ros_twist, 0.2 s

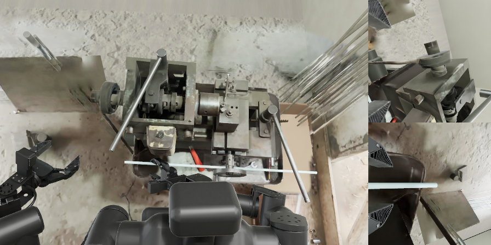R 281 191 105, 39 63 -68, 87 0 49, 61. L 265 434 480, 76 -31 -58, -39 -92 -2, 108. Camera 59 34 1404, 33 2 -95, 6 -100 0

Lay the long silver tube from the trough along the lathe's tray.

right_twist: {linear: {x: -0.068, y: -0.086, z: 0.065}, angular: {x: 0.02, y: 0.02, z: 0.02}}
right_gripper: {position: 0.076}
left_twist: {linear: {x: 0.000, y: 0.000, z: 0.000}, angular: {x: 0.00, y: 0.00, z: 0.00}}
left_gripper: {position: 0.108}
